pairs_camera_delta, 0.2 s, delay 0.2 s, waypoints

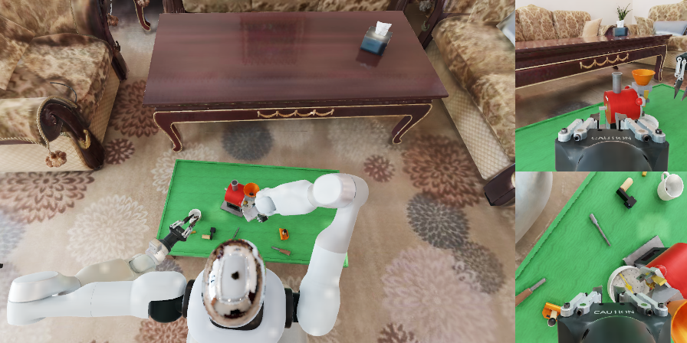R -6 212 1337, -15 34 93, -52 -83 22, 19. L -280 205 1264, 54 -53 65, 82 53 -24, 25. Camera 1651, 2 -51 -86

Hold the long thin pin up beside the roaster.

R: position x=-41 y=+33 z=+37 rotation rx=-4.0 ry=-4.5 rz=-15.1 grip=+1 | L: rotation rx=+0.0 ry=+0.1 rz=-0.1 grip=+1
